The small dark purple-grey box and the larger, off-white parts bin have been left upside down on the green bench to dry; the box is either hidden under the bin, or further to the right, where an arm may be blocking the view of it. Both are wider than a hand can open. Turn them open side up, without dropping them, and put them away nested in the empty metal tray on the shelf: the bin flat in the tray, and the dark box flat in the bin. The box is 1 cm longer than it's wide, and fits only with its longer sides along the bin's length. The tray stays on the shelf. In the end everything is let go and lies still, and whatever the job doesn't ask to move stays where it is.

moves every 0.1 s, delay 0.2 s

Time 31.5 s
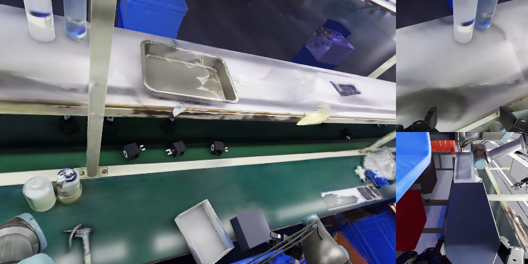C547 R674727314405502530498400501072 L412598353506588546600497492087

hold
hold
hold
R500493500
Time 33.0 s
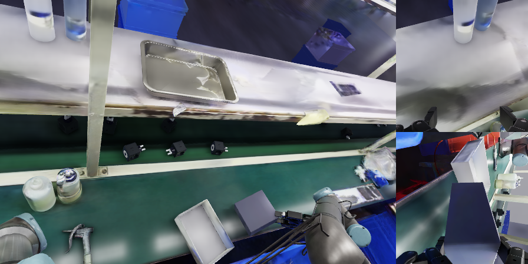C547 R669698331422559522440420503072 L412598353506588546600497492087

R499454522508465440490
R501465516511455448490
R502476510513445460490
R502483506514437469490
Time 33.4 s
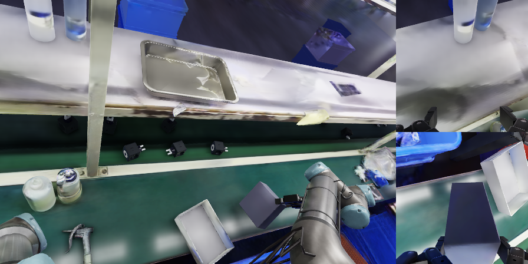C547 R667687337456589511410457488072 L412598353506588546600497492087

R501489504513432478490
R501493502513429483490
R501496501512427488490
R500497500512427491490
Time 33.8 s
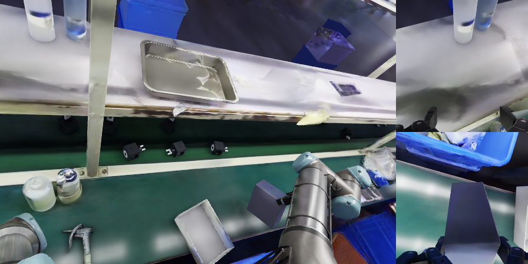C547 R668682340480598506420487442072 L412598353506588546600497492087

R500498500513426494490
R500499499513426496490
R500500499515426499490
R500501499516426501490
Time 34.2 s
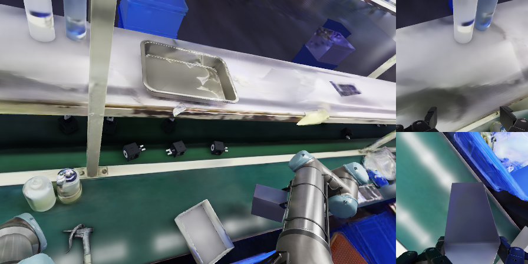C547 R668682340485599505468500405072 L412598353506588546600497492087

R500503498519428505490
R500505497522429508490
R501511494529436517490
R501517491534442525490
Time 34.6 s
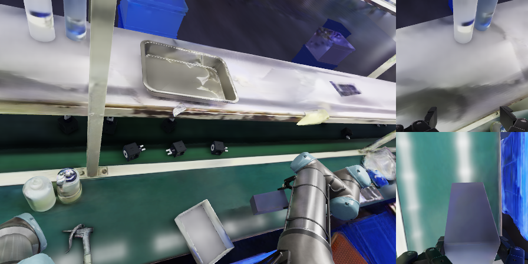C547 R668682340480598507528513405072 L412598353506588546600497492087

R503529485539454535490
R504539480542465544490
R508553471543476552490
R511563464543485558490
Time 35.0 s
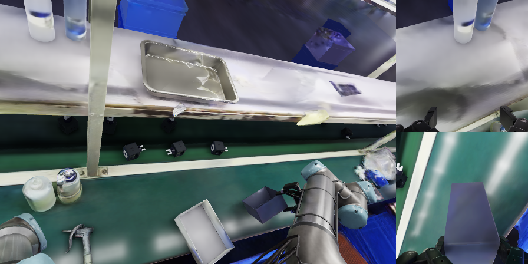C547 R667688337451586517564548441072 L412598353506588546600497492087

R516570454542491559490
R519575445541496559490
R520573445536499552490
R519570447532501546490
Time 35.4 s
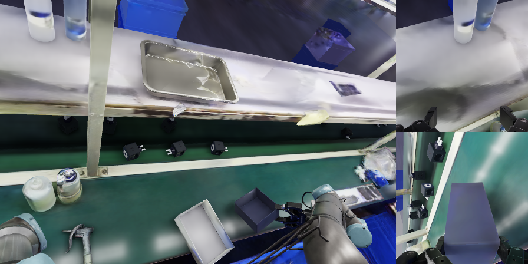C547 R668701330420553528544584468072 L412598353506588546600497492087

R515560458524502534490
R511550470516502523490
R506539482510501513490
R503532490505501507490
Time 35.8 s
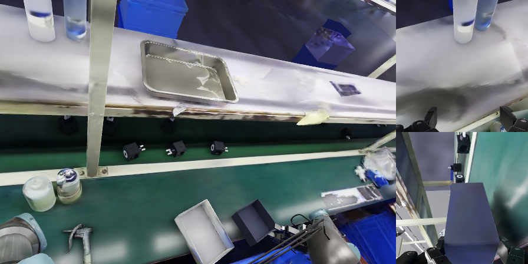C547 R672717318407511535509599493072 L412598353506588546600497492087

R502522494502500503490
R501514497
R501508498
R500504499
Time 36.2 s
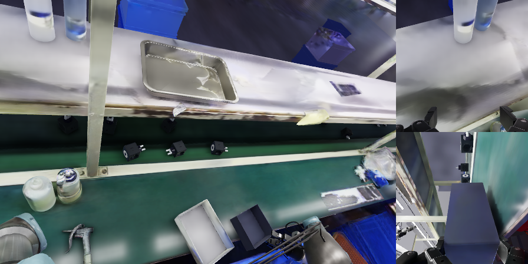C547 R674725315407501537501600499072 L412598353506588546600497492087

R500502499
hold
hold
hold
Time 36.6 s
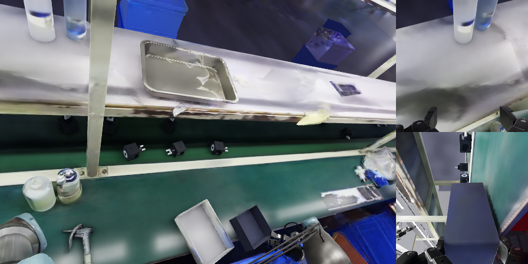C547 R674727314407501536501600499072 L412598353506588546600497492087

hold
R500501500500500499515
R500502499500500498515
R500501499500500498515
R500500500500500499515
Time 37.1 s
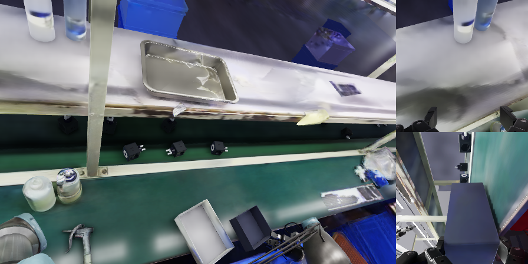C547 R674727314407501536501600499072 L412598353506588546600497492087

R506500498499500496515
R512500496498500494500
R525500491496500490500
R536500487495500486500
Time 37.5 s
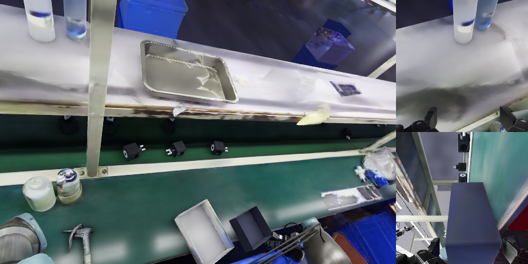C547 R674728314407503536502600499087 L412598353506588546600497492087

R543497485494500482500
R546493484493500480500
R537478488491500474500
R526463492489500469500
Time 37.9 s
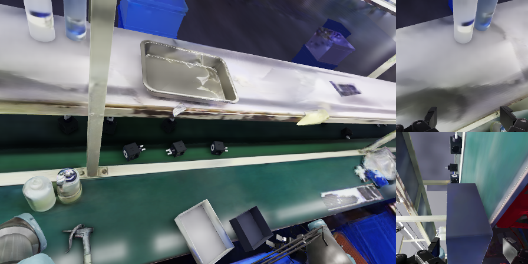C547 R681728311408513536512599495087 L412598353506588546600497492087

R514448497489498461500
R504439501488495455500
R494442509492486448487
R488449514496478444487
